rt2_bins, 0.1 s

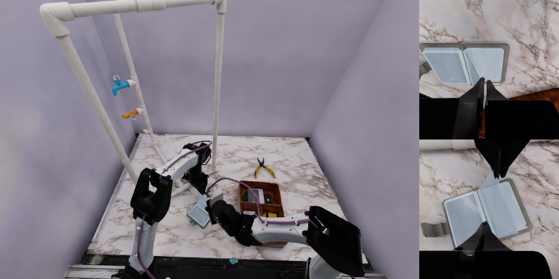R 249 70 75, 72 51 -46, 57 -82 -2, 0. L 329 107 70, -3 2 -100, 79 -61 -4, 0. Camera -85 68 834, 71 0 -71, 2 -100 1

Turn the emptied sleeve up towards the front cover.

0 121 136 126 128 129 137 255 124 130 127 128 128 128 255
